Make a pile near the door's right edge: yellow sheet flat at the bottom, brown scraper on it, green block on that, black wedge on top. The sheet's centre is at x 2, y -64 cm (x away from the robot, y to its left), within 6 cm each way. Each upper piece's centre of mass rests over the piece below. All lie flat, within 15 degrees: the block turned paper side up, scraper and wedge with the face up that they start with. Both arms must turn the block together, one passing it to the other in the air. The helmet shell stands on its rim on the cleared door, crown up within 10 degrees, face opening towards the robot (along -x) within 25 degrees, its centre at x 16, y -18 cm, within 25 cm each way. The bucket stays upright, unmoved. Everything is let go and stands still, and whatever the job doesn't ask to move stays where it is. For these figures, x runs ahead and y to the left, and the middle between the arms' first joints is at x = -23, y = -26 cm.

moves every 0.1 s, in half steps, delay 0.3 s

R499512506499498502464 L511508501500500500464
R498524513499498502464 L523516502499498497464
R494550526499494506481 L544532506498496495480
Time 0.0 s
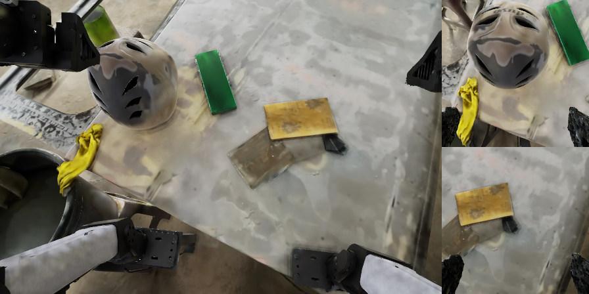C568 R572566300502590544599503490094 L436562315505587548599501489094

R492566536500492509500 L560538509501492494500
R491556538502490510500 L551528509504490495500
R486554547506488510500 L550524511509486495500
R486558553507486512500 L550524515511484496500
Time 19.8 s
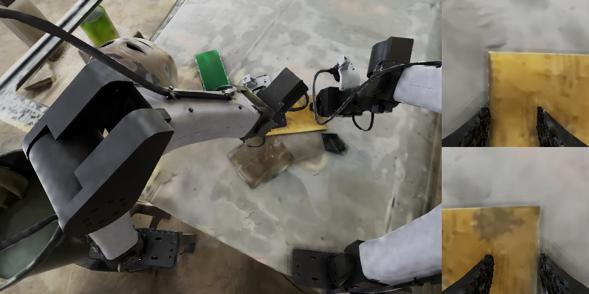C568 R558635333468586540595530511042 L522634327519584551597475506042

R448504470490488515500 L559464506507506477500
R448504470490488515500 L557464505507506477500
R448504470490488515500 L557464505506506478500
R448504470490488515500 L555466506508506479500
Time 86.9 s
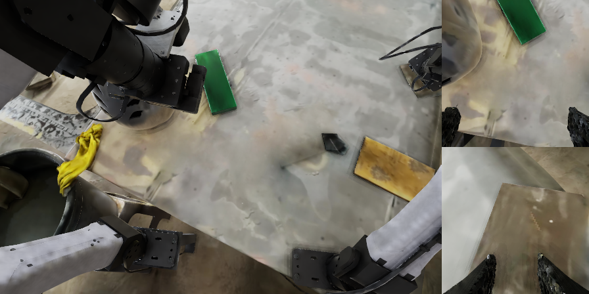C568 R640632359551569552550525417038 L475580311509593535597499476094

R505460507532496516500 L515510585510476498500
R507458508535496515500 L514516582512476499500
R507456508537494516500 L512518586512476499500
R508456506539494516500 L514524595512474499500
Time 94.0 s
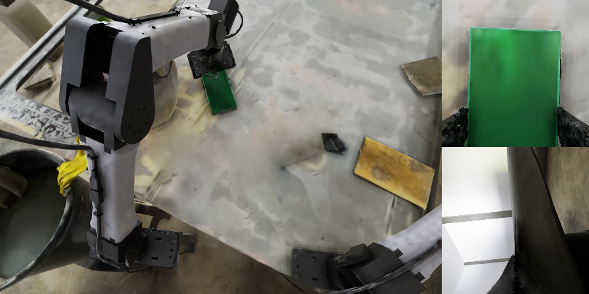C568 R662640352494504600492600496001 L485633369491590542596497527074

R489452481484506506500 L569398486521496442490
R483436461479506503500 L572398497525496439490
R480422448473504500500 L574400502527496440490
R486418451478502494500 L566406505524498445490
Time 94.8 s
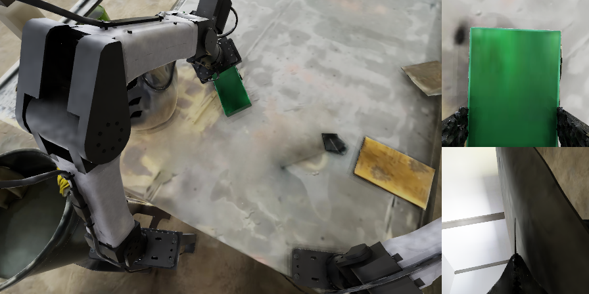C568 R659631344497517598492598482001 L494626363520586547588463530074

R450458418478492496500 L566396501526504446490
R442464417479490499500 L567394499524506445490
R434468415480488499500 L567392494524508445490
R430470415483486498500 L568390493524510445490
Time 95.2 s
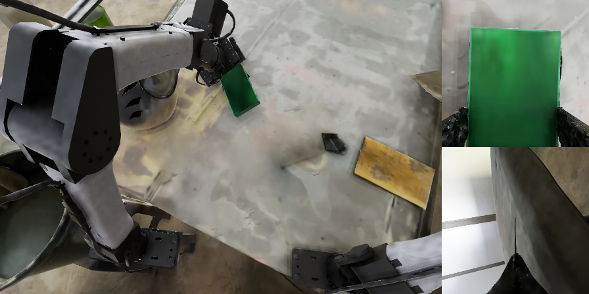C568 R657626332498529596497596471001 L499624362534580550580448530074

R423472416486484502500 L567390490524510445490
R433472437490486502500 L558394495524510454490
R427474439494484504500 L560392491524512454490
R419474437496482505500 L562390487523514451490
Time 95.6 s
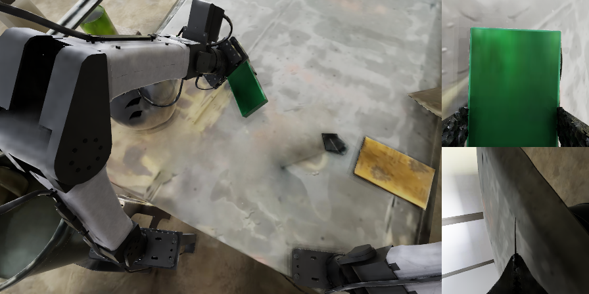C568 R651625319496539592500592461001 L504621360547571552569434528074

R411474426497482507500 L563388479524516450490
R425470439498486508500 L557390483523516456490
R419468441503486508500 L559386479524518454490
R411470441505484509500 L560382478523518451490
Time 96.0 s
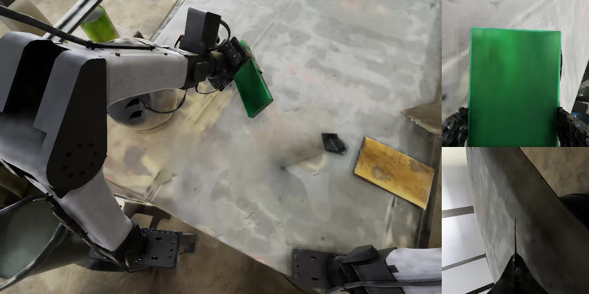C568 R645626310491544589503590456001 L508619358558563552560424526074

R401470433504484511500 L561382470524520450490
R420468450506486512500 L554388475523518458490
R417464451508486511500 L555384469523522456490
R406464450510486511500 L553380463525524452490
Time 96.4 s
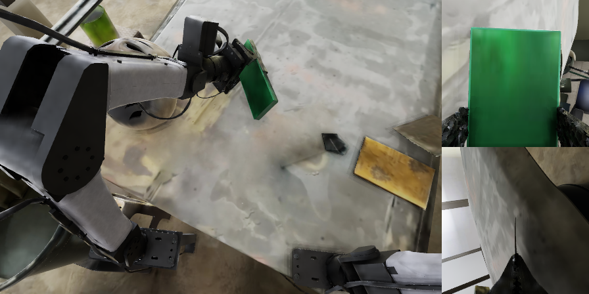C568 R638626300487546588505589454001 L512617355567554551550416523074

R402462446512488512500 L553382459524526450490
R400458445511490514500 L557376445524532445490
R403456449514490513500 L561368434526538441490
R418456467514492513500 L551378445525534452490
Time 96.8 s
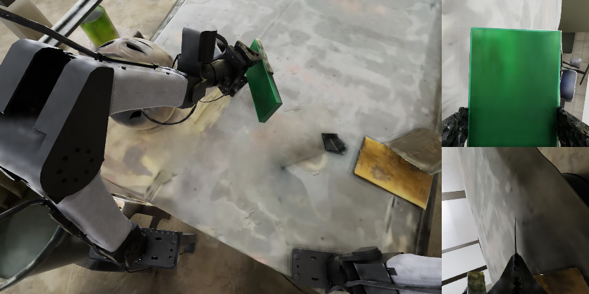C568 R630626291482546587507589454001 L516614351576543548539410519074

R432458480513494515500 L546384440523534456490
R444458493511496514500 L541388442523534458490
R447458495511498514500 L538398439521534461490
R453460495508500515500 L533410445518530467490
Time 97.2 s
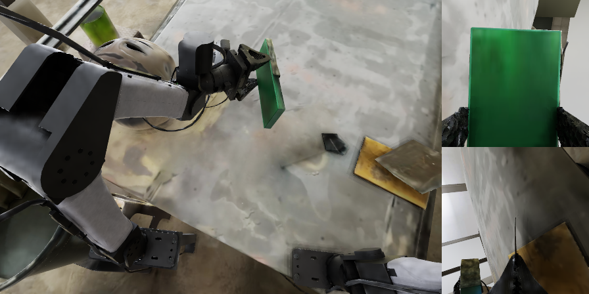C568 R623625285479544587509590457001 L521608345587527540524404513074

R458460495508500515500 L530418448518528471490
R462460500508502515500 L523430451517524475490
R464460501507502517500 L523438453515524478490
R466462501507504517500 L522444455514522480490
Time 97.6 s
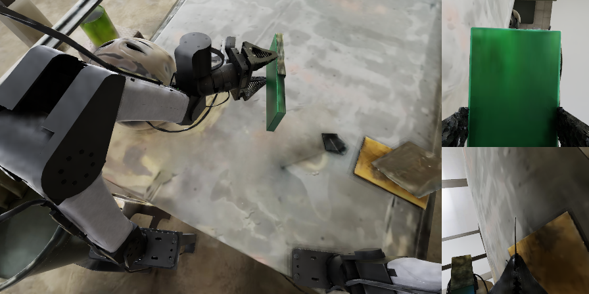C568 R621625284477543587511590458001 L524601340593515532513401508074

R466462501507504517500 L520446459513522482490
R471466501506502516500 L518454462510518483490
R478476500504502515500 L516458463510518485490
R485490499501502512500 L516462461510518485490
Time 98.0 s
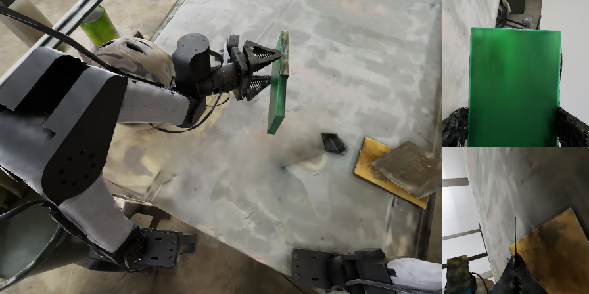C568 R619623284477542588510591459001 L525597337596508527507400505074

R489498499501500507500 L515466465508516488490
R494500499 L515470469509514491490
L512470475509512491490
L511472477509510491490
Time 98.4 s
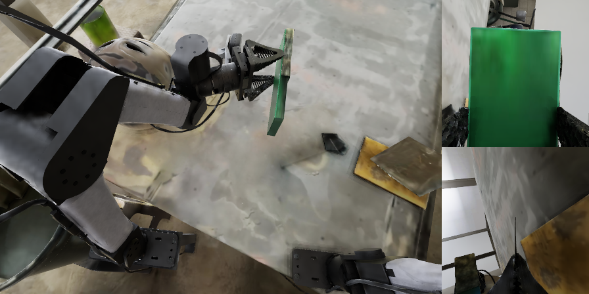C568 R617620284475539589505592461001 L526596335597504524503400504074

L511472477509510491490
L510472478508510493490
L510476480507508495490
L504482487504506495490
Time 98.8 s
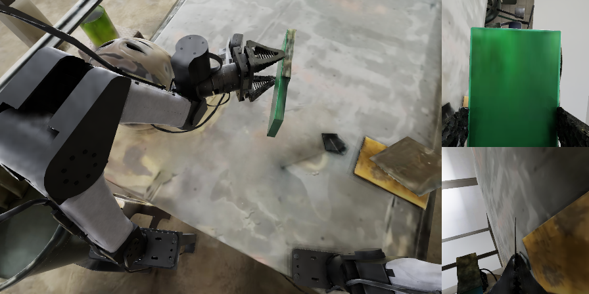C568 R616620284475538589504592461001 L526595334597503522502400503074

L501486494
L499488497
L498492499
L499494502
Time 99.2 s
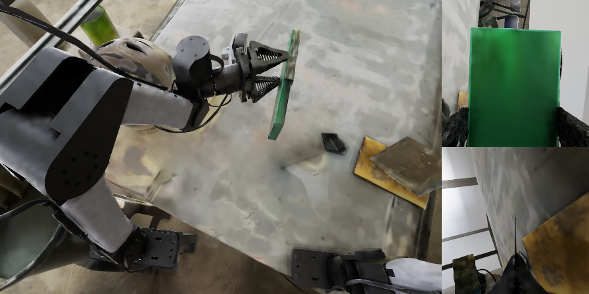C568 R616620284475538589504592461001 L528593332598500518500400501074

L499496502
L499494502
L499494502
L499496502
L499496502
L499496502
L499496502
L499496502
L499496502
L499496502
L499496502
L499496502
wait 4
